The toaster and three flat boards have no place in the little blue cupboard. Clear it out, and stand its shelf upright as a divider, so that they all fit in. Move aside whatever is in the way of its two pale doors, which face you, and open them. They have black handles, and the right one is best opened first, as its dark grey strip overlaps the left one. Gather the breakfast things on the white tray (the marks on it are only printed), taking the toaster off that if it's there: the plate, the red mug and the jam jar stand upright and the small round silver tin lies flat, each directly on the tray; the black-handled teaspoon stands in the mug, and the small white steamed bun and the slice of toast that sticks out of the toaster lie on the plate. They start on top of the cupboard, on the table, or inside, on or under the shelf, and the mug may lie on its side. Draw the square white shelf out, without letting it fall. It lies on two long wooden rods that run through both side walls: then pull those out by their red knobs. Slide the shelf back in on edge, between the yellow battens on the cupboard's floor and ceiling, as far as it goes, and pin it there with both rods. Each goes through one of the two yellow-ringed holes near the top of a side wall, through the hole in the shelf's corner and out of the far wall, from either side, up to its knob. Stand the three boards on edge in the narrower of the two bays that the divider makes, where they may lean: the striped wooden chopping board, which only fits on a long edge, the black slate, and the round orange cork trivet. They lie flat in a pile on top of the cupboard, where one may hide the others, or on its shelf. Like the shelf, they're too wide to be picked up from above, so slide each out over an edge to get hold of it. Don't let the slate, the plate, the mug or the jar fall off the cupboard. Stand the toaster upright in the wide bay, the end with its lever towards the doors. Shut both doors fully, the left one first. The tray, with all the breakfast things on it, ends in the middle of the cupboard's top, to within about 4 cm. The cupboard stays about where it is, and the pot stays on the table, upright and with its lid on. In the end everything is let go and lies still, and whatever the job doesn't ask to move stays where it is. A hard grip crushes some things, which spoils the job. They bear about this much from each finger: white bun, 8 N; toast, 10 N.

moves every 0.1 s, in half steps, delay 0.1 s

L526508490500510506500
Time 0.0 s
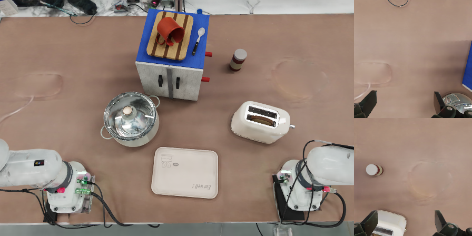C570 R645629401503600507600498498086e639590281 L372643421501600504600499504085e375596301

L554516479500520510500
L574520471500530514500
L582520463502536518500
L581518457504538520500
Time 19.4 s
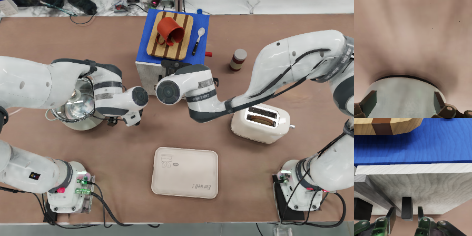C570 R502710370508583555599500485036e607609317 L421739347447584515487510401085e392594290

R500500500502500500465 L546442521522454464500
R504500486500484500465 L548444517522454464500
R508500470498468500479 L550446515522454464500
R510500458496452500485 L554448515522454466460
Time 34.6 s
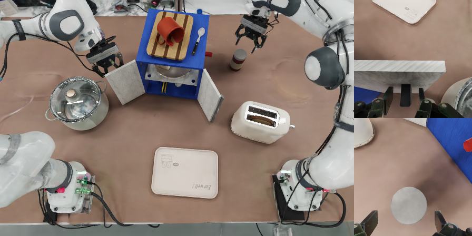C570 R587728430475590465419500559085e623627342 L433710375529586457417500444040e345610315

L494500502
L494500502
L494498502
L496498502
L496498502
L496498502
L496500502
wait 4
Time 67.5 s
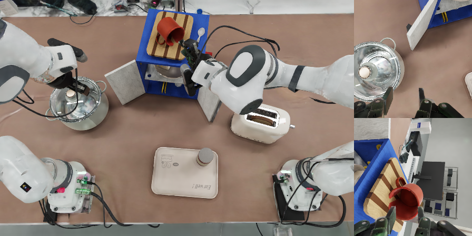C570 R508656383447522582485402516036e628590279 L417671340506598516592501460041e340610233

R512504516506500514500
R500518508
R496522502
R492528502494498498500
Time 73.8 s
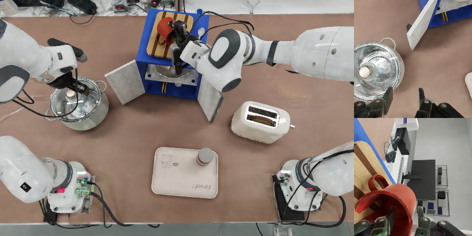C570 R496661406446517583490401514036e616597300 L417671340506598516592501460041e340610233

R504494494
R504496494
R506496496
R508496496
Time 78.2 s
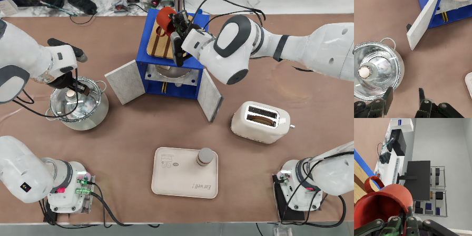C570 R497647405446516582491401513004e619595296 L417671340506598516592501460041e340610233

R498506500
R504508470496502496497
R513510442492502492497
R519512414490502488497
R521506416492500490497
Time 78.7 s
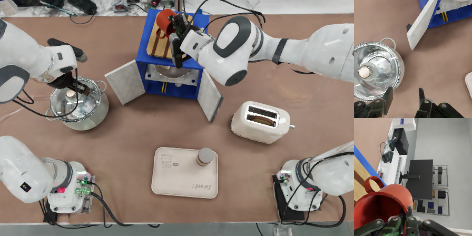C570 R496649401447521582488402517004e620594294 L417671340506598516592501460041e340610233

R529500408492500490497
R533502404492502488497
R535506396490502486497
R529506412494500488497
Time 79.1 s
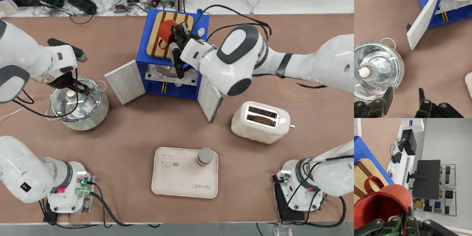C570 R499649389450528582483404523004e624592286 L417671340506598516592501460041e340610233

R531506410494500488497
R533506408492500488497
R533508400490502486497
R529504416494500490497
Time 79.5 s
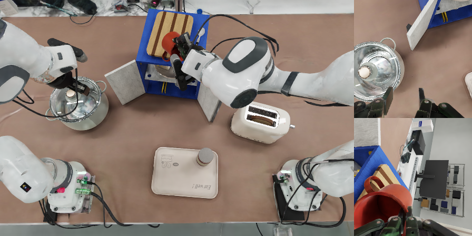C570 R502650377452536580477407528004e628590278 L417671340506598516592501460041e340610233

R531502412494500490497
R535504410494502488497
R535506402492502486497
R531504418496502488497
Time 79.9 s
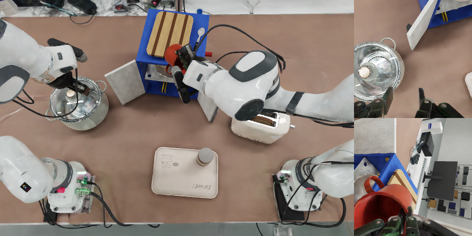C570 R504651365455543578472410534004e633590270 L417671340506598516592501460041e340610233

R533502416496504488497
R535504414496504488497
R535506406494504486497
R531504422496502488497
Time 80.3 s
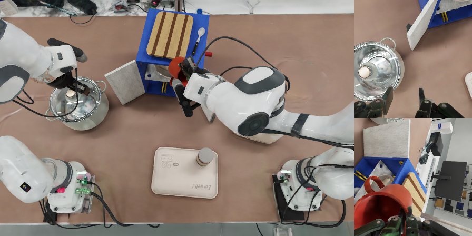C570 R507652352458550576467414538004e638590264 L417671340506598516592501460041e340610233

R531506420496502488497
R531512418494502488497
R531516410490504488497
R525512426494502490497
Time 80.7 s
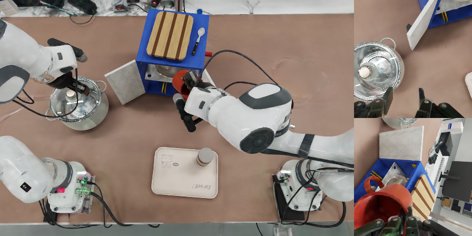C570 R510655341463556574463418544004e643591260 L417671340506598516592501460041e340610233

R525514424494502490497
R525520422492502490497
R525526414488504488497
R521520430492502490497
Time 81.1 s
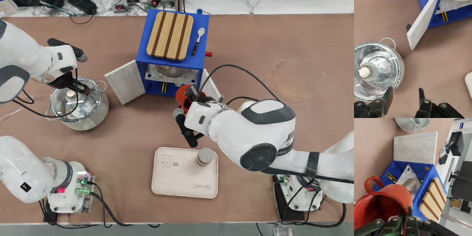C570 R512659329467563570459424550004e646591258 L417671340506598516592501460041e340610233

R519522430492502490497
R519528428490502492497
R519536420488504490497
R515528436490502492497
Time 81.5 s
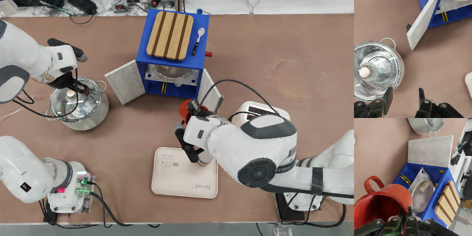C570 R514664318471570566456430556004e648592258 L417671340506598516592501460041e340610233

R513534436490502492497
R509542436488502492497
R509552428484504492497
R505544442488502492497
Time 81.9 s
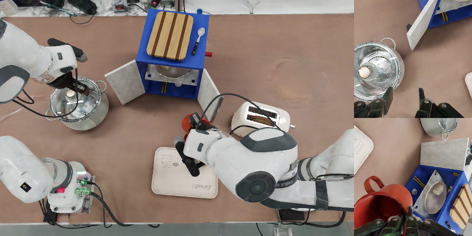C570 R516669308475575561454436561004e648592258 L417671340506598516592501460041e340610233

R501550442486504492497
R499556438484504492497
R497566430480506492497
R495554442486506494497
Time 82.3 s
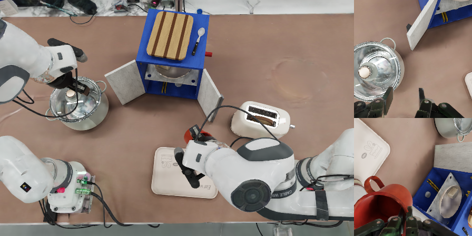C570 R517677299479581554452443567004e646591259 L417671340506598516592501460041e340610233

R495556442484506494497
R497560440482508494497
R499566434480508494497
R497554446484508496497
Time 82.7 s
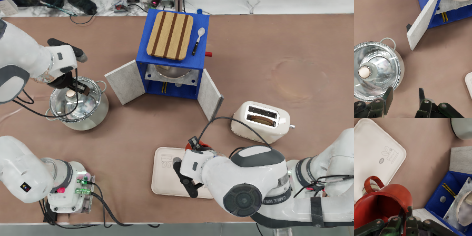C570 R518686291483587547451452572004e643591261 L417671340506598516592501460041e340610233

R501560448482508494497
R505568448480508494497
R507578444476508492497
R505566454482506494497
